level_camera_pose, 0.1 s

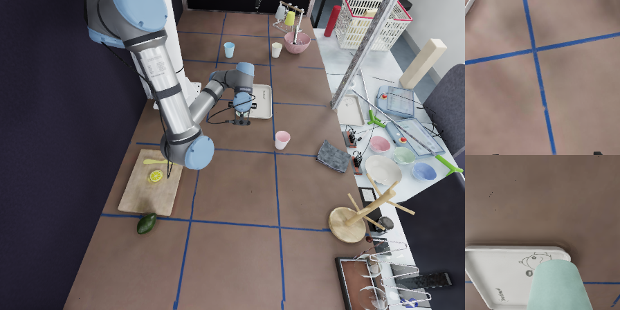R 73 855 901, 5 72 69, -100 0 7, 73. L 210 797 1906, -7 100 1, -23 -1 -97, 88. Camera 1004, 2 83 56, 100 -2 0
R518714475505572569400500507073 L552699726493600501477499403088

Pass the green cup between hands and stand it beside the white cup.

R523702493505572569400500507032
